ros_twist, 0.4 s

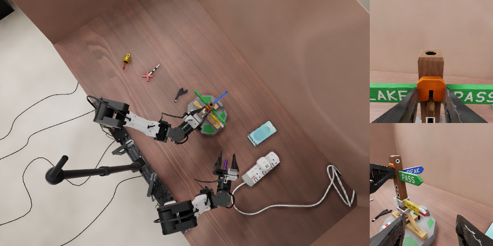R 350 -210 219, 68 73 5, 73 -68 -8, 50. L 390 0 235, 99 12 -3, 12 -99 -1, 27. Camera 181 -132 1406, 8 12 -99, 81 -58 0

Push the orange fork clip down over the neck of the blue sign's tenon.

right_twist: {linear: {x: 0.000, y: 0.000, z: 0.000}, angular: {x: 0.00, y: 0.00, z: 0.00}}
right_gripper: {position: 0.050}
left_twist: {linear: {x: 0.000, y: -0.001, z: -0.003}, angular: {x: 0.00, y: 0.00, z: 0.00}}
left_gripper: {position: 0.017}
